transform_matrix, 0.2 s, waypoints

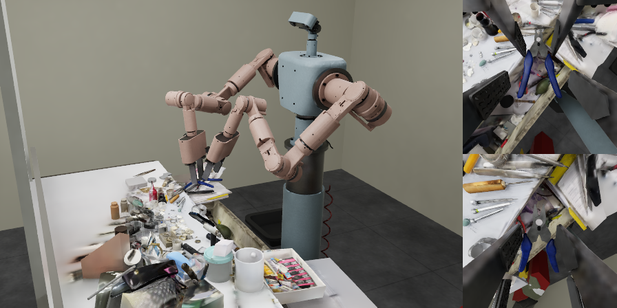R 462 -47 152, -8 7 -99, -71 -70 1, 47. L 419 -4 186, 28 -29 -92, -72 -69 -1, 82. Camera 943 1678 908, -32 -88 -34, -94 34 0
right matrix: 0.699 -0.711 -0.084 0.462 -0.708 -0.703 0.066 -0.047 -0.106 0.013 -0.994 0.152; gripper: 0.047
left matrix: 0.628 -0.724 0.284 0.419 -0.666 -0.690 -0.286 -0.004 0.403 -0.010 -0.915 0.186; gripper: 0.082

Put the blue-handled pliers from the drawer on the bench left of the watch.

right gripper: 0.001
left matrix: 0.635 -0.717 0.287 0.423 -0.656 -0.697 -0.291 -0.006 0.409 -0.003 -0.913 0.171
